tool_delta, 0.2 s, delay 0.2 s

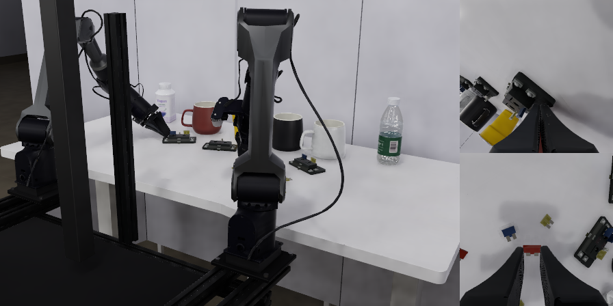R 34 428 1303, -15 91 39, 21 -36 91, 16. L -191 478 1619, 72 68 -12, -37 53 76, 0. Camera 500, 0 32 95, 100 0 0

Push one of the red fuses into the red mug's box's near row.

R561543510470523549484
